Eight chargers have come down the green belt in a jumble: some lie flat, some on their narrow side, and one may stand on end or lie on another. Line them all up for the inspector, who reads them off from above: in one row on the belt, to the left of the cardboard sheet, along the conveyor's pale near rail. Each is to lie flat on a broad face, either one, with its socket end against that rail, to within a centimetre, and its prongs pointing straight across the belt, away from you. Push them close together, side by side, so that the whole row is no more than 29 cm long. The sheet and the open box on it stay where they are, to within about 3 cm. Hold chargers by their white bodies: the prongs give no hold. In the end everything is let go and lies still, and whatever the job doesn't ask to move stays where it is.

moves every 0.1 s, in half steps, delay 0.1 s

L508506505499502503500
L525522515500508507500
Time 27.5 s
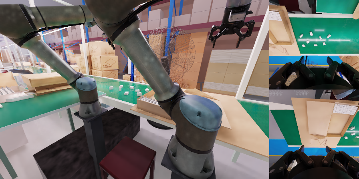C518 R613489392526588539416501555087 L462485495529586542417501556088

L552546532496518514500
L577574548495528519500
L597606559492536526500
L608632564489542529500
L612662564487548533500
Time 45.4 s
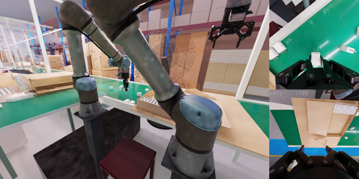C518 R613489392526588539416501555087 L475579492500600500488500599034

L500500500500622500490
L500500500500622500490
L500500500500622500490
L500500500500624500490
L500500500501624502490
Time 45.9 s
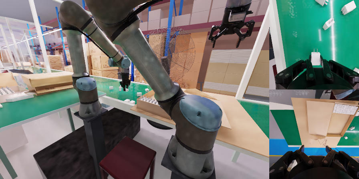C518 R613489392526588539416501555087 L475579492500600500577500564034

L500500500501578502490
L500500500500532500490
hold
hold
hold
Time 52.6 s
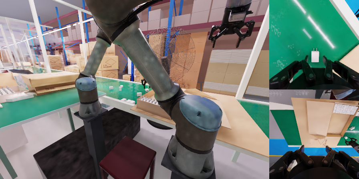C518 R613489392526588539416501555087 L533586521501600500596499527060

L499536498
L499524498499500503460
L499514498499500503460
L500504500500500500460
L503502501500500500460
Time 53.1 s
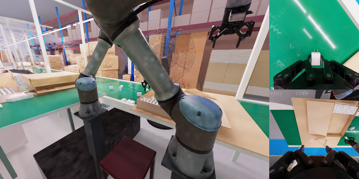C518 R613489392526588539416501555087 L533590521500600500596500527034

L500480500500500500466
L500456500500500500466
L485440486502518499466
L469438472502534499490
L473462474500530500490
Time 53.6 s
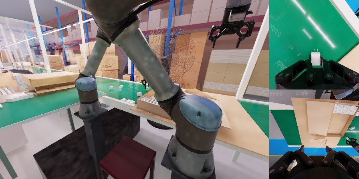C518 R613489392526588539416501555087 L530582519500600500598500517034

L489484490500512500490
hold
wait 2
L496496493
L482486473500508500490
L459474443500516500490
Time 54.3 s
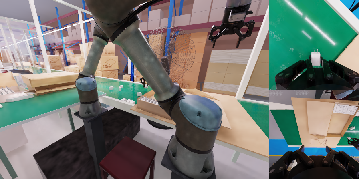C518 R613489392526588539416501555087 L527579516499600500599501511034

L435462413500526500490
L411460392499532498490
L391464378499536498490
L374476370499540498490
L362488368502542499490
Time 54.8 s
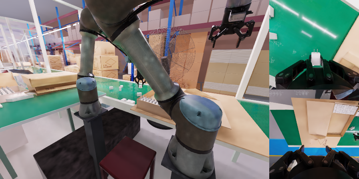C518 R613489392526588539416501555087 L506571491500600500599500486034

L356506374502544499490
L355522384502542499490
L360536397500540500490
L372542413500536500490
L395544432500530500490
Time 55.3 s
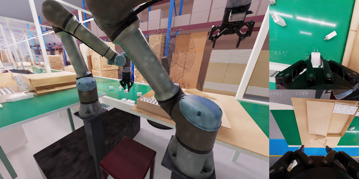C518 R613489392526588539416501555087 L473576465500600500589500455034

L420540452500522500490
L450528471500514500490
L478512487500506500490
L495502496
hold
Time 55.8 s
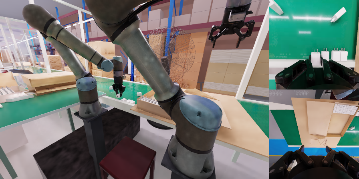C518 R613489392526588539416501555087 L463582459500600500584500446034

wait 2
L498512501
L498524501
L498532501
L498532501
L503528498
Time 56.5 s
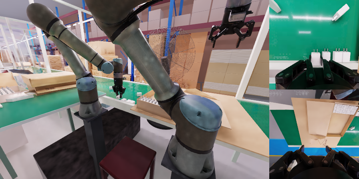C518 R613489392526588539416501555087 L463586459500600500584500446034

L509524492
L518514487
L523508484
L517502490500500500514
L509502495500500500510
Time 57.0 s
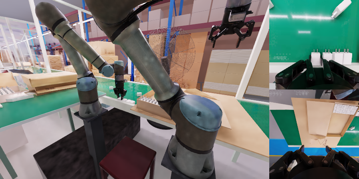C518 R613489392526588539416501555087 L466590456500600500584500446034

L503476501500500500510
L501452502
L522434513501518497515
L538438524501534497516
L534462522500528500514
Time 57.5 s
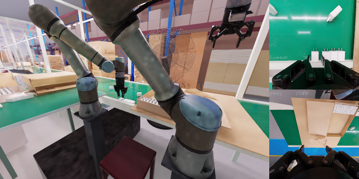C518 R613489392526588539416501555087 L469580458500600500578500438058

L513484511500510500500
hold
hold
hold
hold
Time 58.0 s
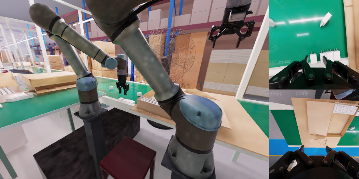C518 R613489392526588539416501555087 L471578459500600500575500434060

L504500502500504500500
L521496511500512500500
L547490525500524500500
L573486541500536500500
L588488550500544500500
L597494559500550500500
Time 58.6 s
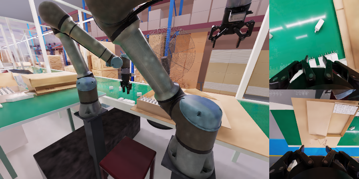C518 R613489392526588539416501555087 L482577466500600500560500420060

L604502566500552500500
L602512570500552500500
L592520566500548500500
L579524560500542500500
L562522547500534500500
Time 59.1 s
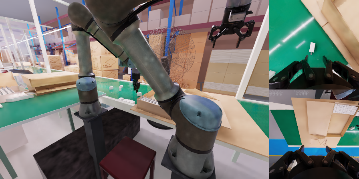C518 R613489392526588539416501555087 L504579480500600500525500403060

L539516530500522500500
L517506513502510499500
L506500506
hold
hold
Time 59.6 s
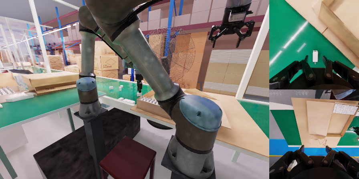C518 R613489392526588539416501555087 L509581484500600500515500401060

hold
L500508500
L500516500
L500524500498498501486
L500524500498498501486
L500516500500498500460
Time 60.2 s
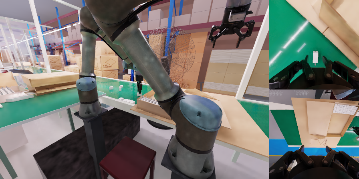C518 R613489392526588539416501555087 L509585484500600500516500401046

L502508499500500500460
L499504498500500500460
L499502498500500500473
L499498503485500497478
L499494505469500495478
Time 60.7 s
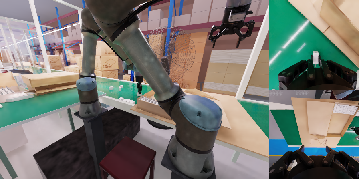C518 R613489392526588539416501555087 L509586484500600498516498401022

L499492510456500493478
L499494510458500492490
L499498510459500494490
L499500510459500494490
L499500510456502493490
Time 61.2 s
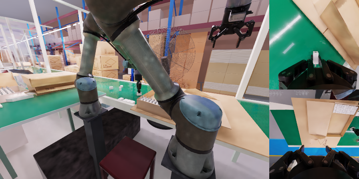C518 R613489392526588539416501555087 L508585486506594465515465408022

L499500510458500492490
L499502510458500492490
L499502510459500494490
L499504510458500492490
L499504510459500494490
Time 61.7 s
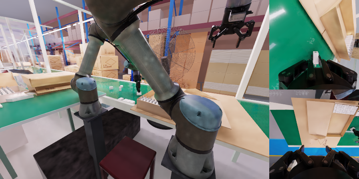C518 R613489392526588539416501555087 L508585488510576436512435425022

L500504507474500495514
L501500506489500497507
L499494510515500503510
L497488518534500506500
L495484519545500509512
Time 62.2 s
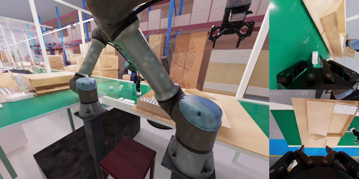C518 R613489392526588539416501555087 L508584491511575435512434426032

L497486518544500507510
L499490505544500507528
L502492496546500508518
L502492487546500508517
L503490489544500507500
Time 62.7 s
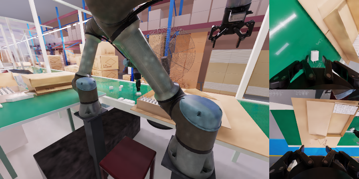C518 R613489392526588539416501555087 L507582492505594466515465407060

L501490490544500507500
L502490492544500507500
L500494493528500504500
L501496497513500502500
hold
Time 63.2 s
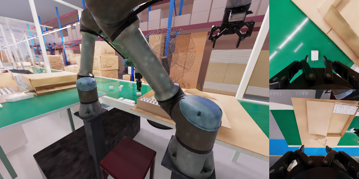C518 R613489392526588539416501555087 L508581491501600491516491402060

hold
hold
hold
L499510498
L501520497504500500500
L499528498505500501500
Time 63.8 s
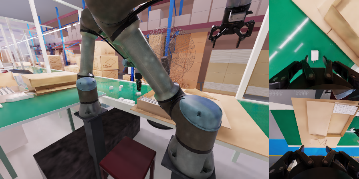C518 R613489392526588539416501555087 L508582491502600492516492402060

L500528500508500502500
L500528500506500503500
L500528500507500500500
L499528498505500501500
L497528499505500501500
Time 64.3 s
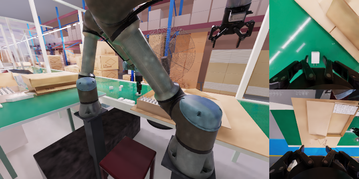C518 R613489392526588539416501555087 L508588490501600498516498401060

L499520498504500502460
L500510500503500501460
L500504500500500500460
L500502500500500500460
L500480500500500500466
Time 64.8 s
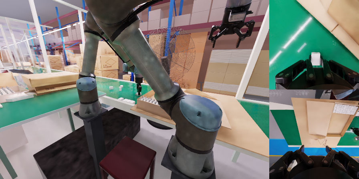C518 R613489392526588539416501555087 L508590490500600500516500401034

L500458500500500500466
L481438491500484500466
L463438480500468500490
L467460483500424500490
L487486494500394500490
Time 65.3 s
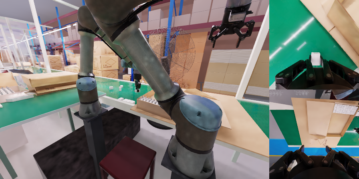C518 R613489392526588539416501555087 L503579488500600500535500406034

L500502500500374500490
L500500500500376500490
L501498502500374500490
L501498502500374500490
L501498502500374500490
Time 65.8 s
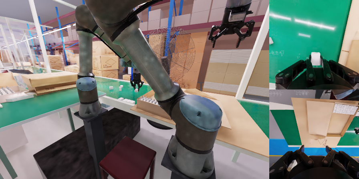C518 R613489392526588539416501555087 L503579488500600500598500482034

L500500500500374500490
L501500502500374500490
L501500502500374500490
L501500502500374500490
L503500501500374500490
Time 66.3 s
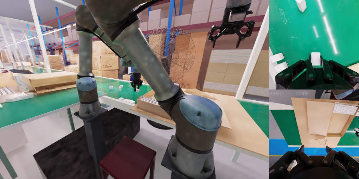C518 R613489392526588539416501555087 L503579488499600500567501574034

L503500501500374500490
L501500502502374499490
L501498502502374499490
L500500500500374500490
L500500500499422498490
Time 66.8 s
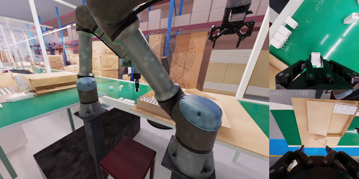C518 R613489392526588539416501555087 L503579488499600500472500596034

L500500500499468498490
hold
hold
hold
L487494494500496500490
L453486475500484500490
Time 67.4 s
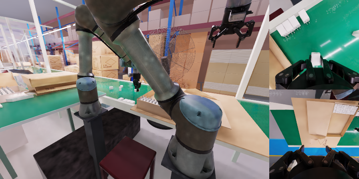C518 R613489392526588539416501555087 L502579488500600500458500591034

L403480450500468500490
L363484430500452500490
L338494419500444500490
L335512414500442500490
L348526420500448500490
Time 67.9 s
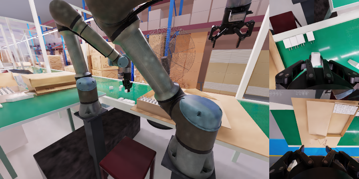C518 R613489392526588539416501555087 L472577472500600500429500571034

L379532437500456500490
L421526461500472500490
L465512484501488502490
L491504496
hold
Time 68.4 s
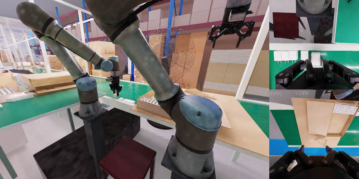C518 R613489392526588539416501555087 L456582463500600500416500555034

hold
hold
L501510502
L501522502
L499530498
L497532499
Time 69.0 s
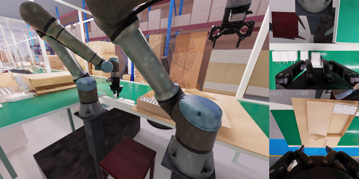C518 R613489392526588539416501555087 L456585463500600500416500555034

L502528496
L508526493
L517514485
L520508483
L514504489500500500514
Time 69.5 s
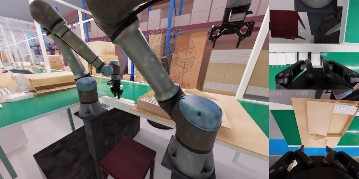C518 R613489392526588539416501555087 L459589461500600500416500555034

L504506495500500500510
L497480499500500500510
L497454499
L492436521500482500515
L485438541500466500516
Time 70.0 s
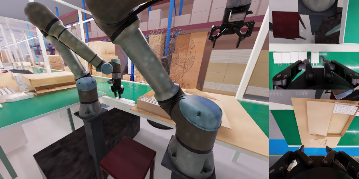C518 R613489392526588539416501555087 L459583462500600500415500553045

L486462536500424500514
L495484515500396500500
L497502499500372500500
L499502498500374500500
L499500498500420500500
